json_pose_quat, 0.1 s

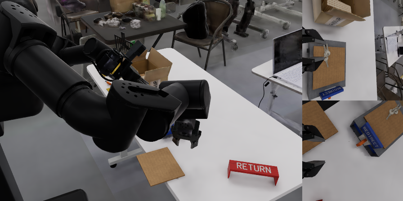R 447 -255 91, 21 30 -93, 77 -63 -3, 43. L 434 48 159, 71 -1 -70, -2 -100 -1, 30. Camera 39 -869 761, 34 75 -56, 91 -42 0
{"right": {"position": [0.447, -0.255, 0.091], "rotation": [0.093, -0.889, -0.419, -0.162], "gripper": 0.043}, "left": {"position": [0.434, 0.048, 0.159], "rotation": [0.002, -0.923, 0.014, -0.385], "gripper": 0.030}}

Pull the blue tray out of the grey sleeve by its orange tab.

{"right": {"position": [0.453, -0.260, 0.092], "rotation": [0.098, -0.874, -0.448, -0.160], "gripper": 0.040}, "left": {"position": [0.434, 0.020, 0.149], "rotation": [-0.005, -0.923, 0.016, -0.383], "gripper": 0.031}}
